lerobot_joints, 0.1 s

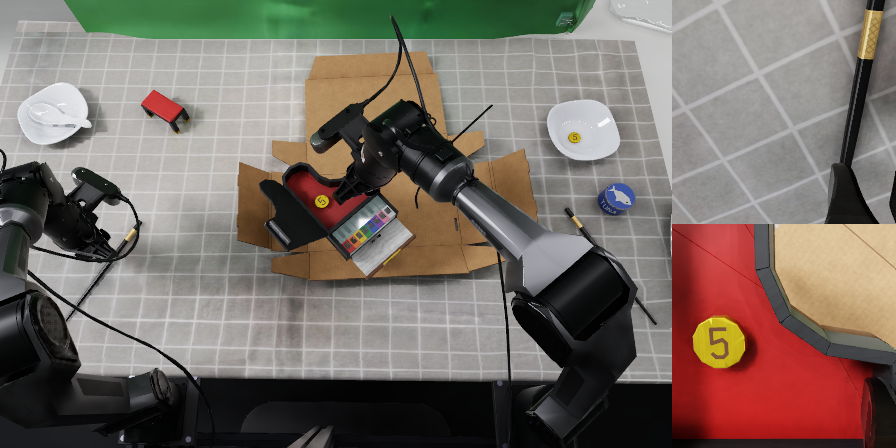R joints 38 109 -94 -1 66 -3, 337 -27 129, 17 13 -98, 68 -74 2, 10. L joints 23 92 -55 4 61 52, 235 419 61, -8 5 -100, -50 -87 0, 21. Camera 2 2 856, 34 2 -94, 2 -100 -2
{"right_j1.pos": 38.4, "right_j2.pos": 109.0, "right_j3.pos": -94.1, "right_j4.pos": -0.6, "right_j5.pos": 66.3, "right_j6.pos": -3.4, "right_grip.pos": 10, "left_j1.pos": 22.6, "left_j2.pos": 91.7, "left_j3.pos": -55.2, "left_j4.pos": 3.7, "left_j5.pos": 60.8, "left_j6.pos": 52.3, "left_grip.pos": 21}

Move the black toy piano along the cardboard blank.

{"right_j1.pos": 43.3, "right_j2.pos": 103.9, "right_j3.pos": -92.3, "right_j4.pos": 1.5, "right_j5.pos": 66.6, "right_j6.pos": -10.2, "right_grip.pos": 0, "left_j1.pos": 22.6, "left_j2.pos": 91.7, "left_j3.pos": -55.2, "left_j4.pos": 3.7, "left_j5.pos": 60.8, "left_j6.pos": 52.3, "left_grip.pos": 21}
